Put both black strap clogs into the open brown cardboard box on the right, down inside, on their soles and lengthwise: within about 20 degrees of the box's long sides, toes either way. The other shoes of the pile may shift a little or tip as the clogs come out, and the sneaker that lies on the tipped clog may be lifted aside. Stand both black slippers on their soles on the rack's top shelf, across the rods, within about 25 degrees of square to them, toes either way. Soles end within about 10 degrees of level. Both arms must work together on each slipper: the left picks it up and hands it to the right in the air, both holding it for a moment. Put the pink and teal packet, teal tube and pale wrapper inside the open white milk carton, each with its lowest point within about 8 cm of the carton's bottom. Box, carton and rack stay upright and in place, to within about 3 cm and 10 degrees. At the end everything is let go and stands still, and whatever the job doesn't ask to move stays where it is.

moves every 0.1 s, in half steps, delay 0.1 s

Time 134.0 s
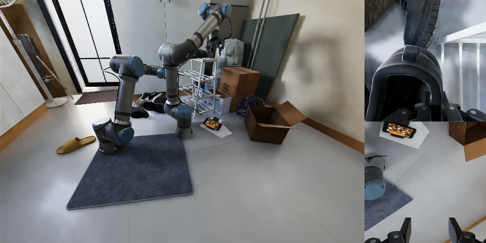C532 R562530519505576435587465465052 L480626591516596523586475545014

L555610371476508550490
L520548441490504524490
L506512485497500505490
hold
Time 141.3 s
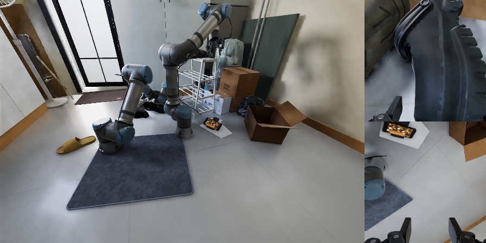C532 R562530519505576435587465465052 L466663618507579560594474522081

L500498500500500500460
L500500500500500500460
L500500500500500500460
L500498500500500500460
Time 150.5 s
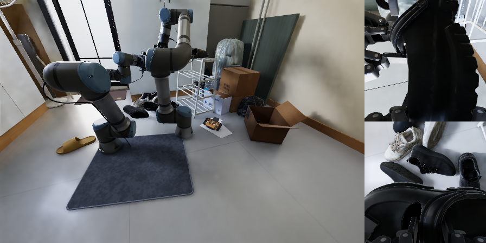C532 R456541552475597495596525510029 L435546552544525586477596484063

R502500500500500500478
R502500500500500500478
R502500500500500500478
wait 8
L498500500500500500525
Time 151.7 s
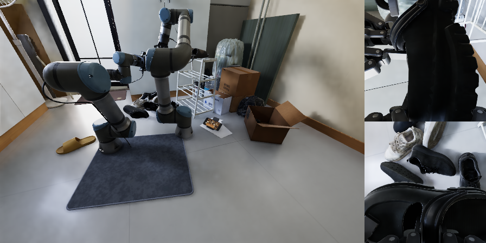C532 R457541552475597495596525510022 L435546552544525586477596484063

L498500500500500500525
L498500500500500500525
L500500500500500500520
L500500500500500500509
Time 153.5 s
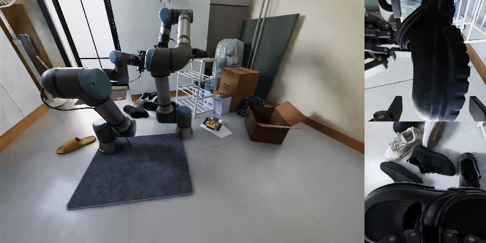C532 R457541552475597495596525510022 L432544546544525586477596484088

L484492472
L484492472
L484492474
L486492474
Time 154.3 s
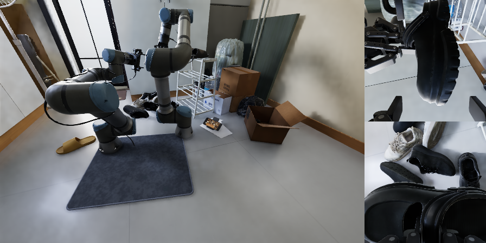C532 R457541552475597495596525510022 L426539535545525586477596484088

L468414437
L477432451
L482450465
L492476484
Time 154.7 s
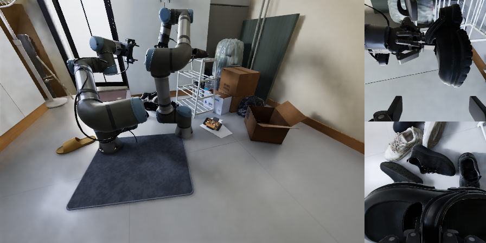C532 R457541552475597495596525510022 L421526526544525586477596484088

L496488493
hold
hold
hold
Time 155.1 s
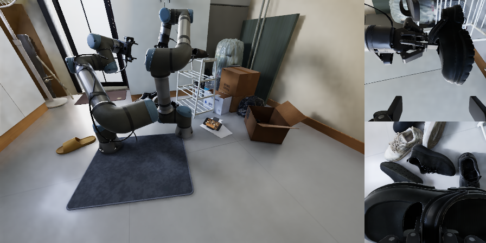C532 R457541552475597495596525510022 L420523524544525586477596484088

hold
R510504500499504498490
R544512504494514492490
R593524506487530485490
R642534501479544476490
R678538487472556471490
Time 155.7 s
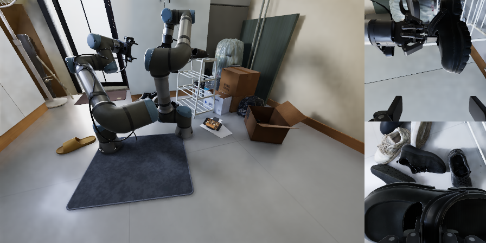C532 R464543553479598493598521502022 L420523524544525586477596484088

R702538464465564467490
R712534437461568466490
R708528410456570467490
R695518388456568469490
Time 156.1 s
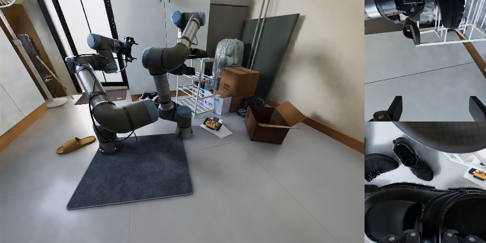C532 R503550546495597476590495458022 L420523524544525586477596484088

R672510372455566473490
R645502366457558475490
R615496369459552480490
R587492385466542486490
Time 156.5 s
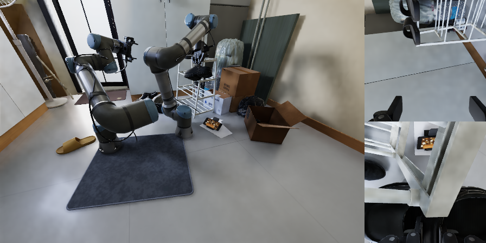C532 R531552527497589455567469433022 L420523524544525586477596484088

R559492409474532490490
R532496442483518494490
R512498474492508498490
R502500492
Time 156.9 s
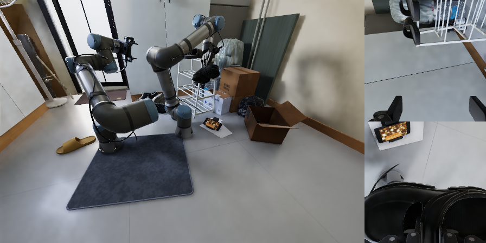C532 R544550509492580440548451428022 L420523524544525586477596484088

hold
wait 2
R507504504500502500490
R531514518504506499490
R566530534511512498490
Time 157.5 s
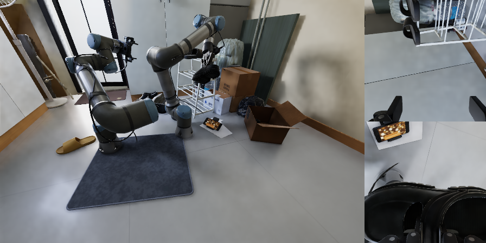C532 R544550508491580440548451427022 L420523524544525586477596484088

R605544550519520496490
R643558555524526495490
R679572553529530492490
R709584539531532491490
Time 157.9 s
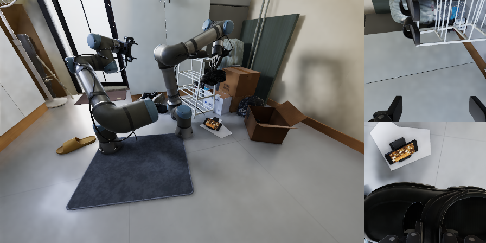C532 R561557516487585450539458418022 L420523524544525586477596484088

R734594520534532487490
R752600494533534483490
R761606465533532481490
R760606434532532479490
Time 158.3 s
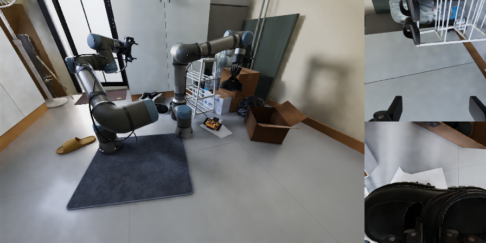C532 R608576520486596474515476404021 L420523524544525586477596484088

R750606409528528476490
R730602388524528475490
R702594377520524476490
R672582374518520477490
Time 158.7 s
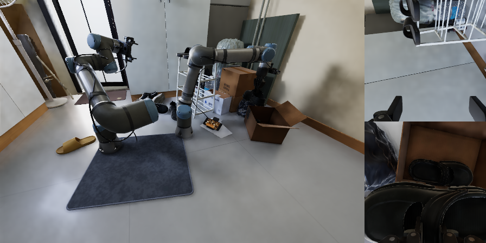C532 R652595503498600493495493400021 L420523524544525586477596484088

R634568386513516480490
R598552408510512484490
R557532442506508491490
R527514473
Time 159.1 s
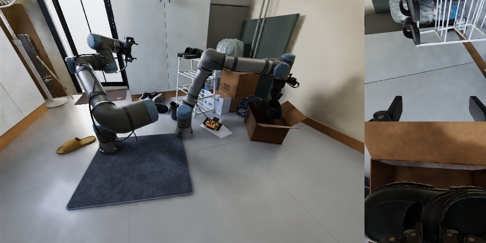C532 R675607484509600501485502401021 L420523524544525586477596484088

R507504496
hold
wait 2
R508526500
R526592496
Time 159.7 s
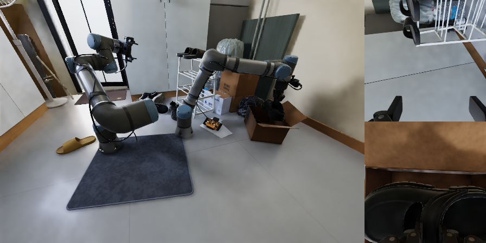C532 R677608482510600501484503401021 L420523524544525586477596484088

R536674494
R534724494500500498490
R517716498
R504654499
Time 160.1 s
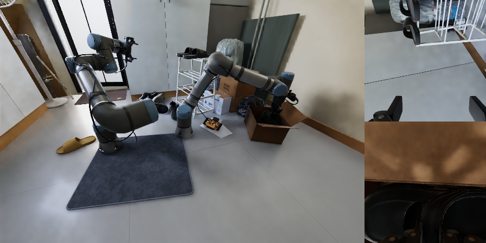C532 R683638481511599501484503401022 L420523524544525586477596484088

R498574500
R498520500
hold
hold
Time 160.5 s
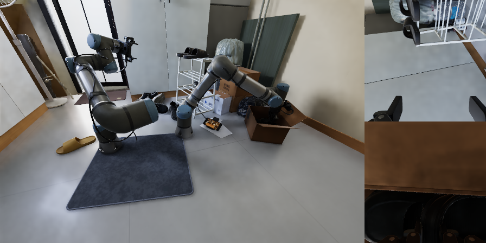C532 R683652481511599502484503401022 L420523524544525586477596484088

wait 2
R500500498500502500530
R500500498500502500530
R500500500500502500530
R500500500500500500522
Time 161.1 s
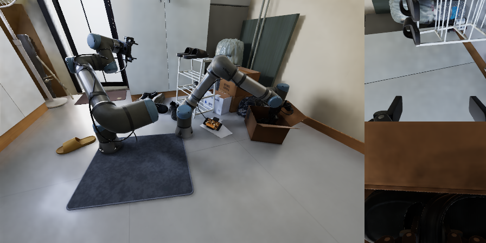C532 R683652481511599502483503402036 L420523524544525586477596484088

R500500500500500500509
hold
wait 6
R500474502
R500448502
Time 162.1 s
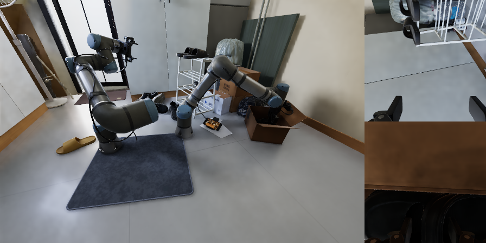C532 R683652481511599502483503402052 L420523524544525586477596484088

R501408502
R502388500
R502374500
R500372500
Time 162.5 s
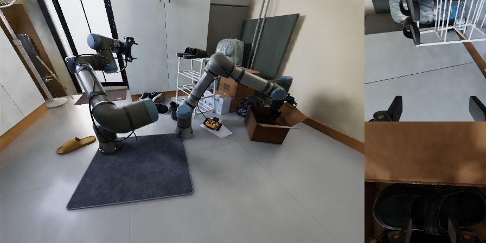C532 R683637481511599502483503402052 L420523524544525586477596484088

R485374503
R472376506
R455382510
R448386512
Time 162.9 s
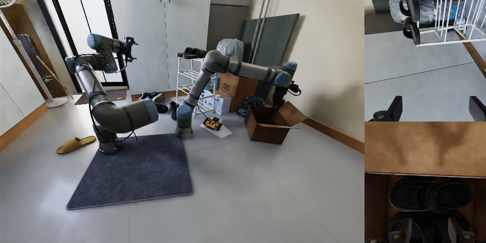C532 R679615482511599502483503402052 L420523524544525586477596484088

R439392514
R437396516
R447416514
R458434511
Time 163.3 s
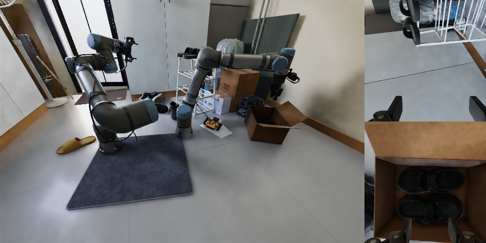C532 R669596484511599502483503402052 L420523524544525586477596484088

R480466506
R491484502
hold
hold
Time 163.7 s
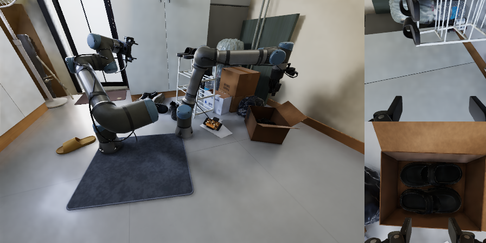C532 R665590485511599502483503402052 L420523524544525586477596484088

hold
hold
hold
hold
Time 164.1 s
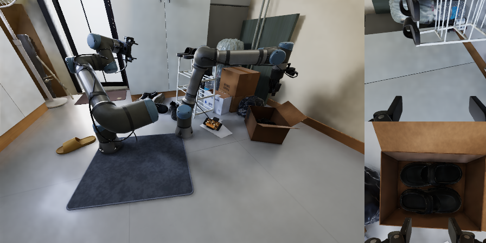C532 R665590485511599502483503402052 L420523524544525586477596484088

hold
hold
hold
hold
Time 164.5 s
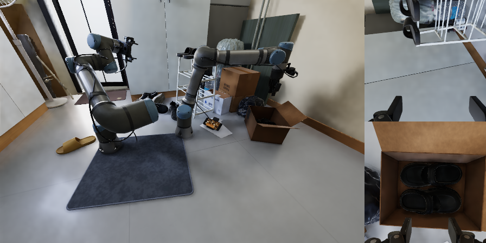C532 R665590485511599502483503402052 L420523524544525586477596484088

hold
hold
hold
hold
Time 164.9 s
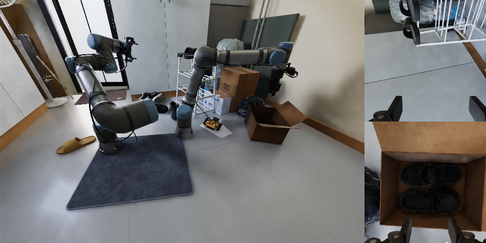C532 R665590485511599502483503402052 L420523524544525586477596484088

done
